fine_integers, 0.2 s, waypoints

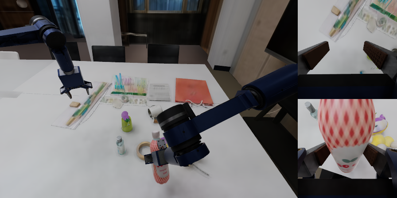R 333 -47 163, 50 12 -86, 22 -98 0, 60. L 619 337 265, 35 15 -92, 38 -92 0, 75. Base. Camera 19 1 688, 80 -2 -60, -3 -100 0
33259,-4699,16292,-29486,-3276,-8201,5998,61920,33739,26479,-29478,-5811,-5858,7515,0,0,0

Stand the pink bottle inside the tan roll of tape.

33163,-4184,16916,-29178,-3624,-8622,2018,61917,33735,26476,-29476,-5813,-5857,7540,1,0,-1
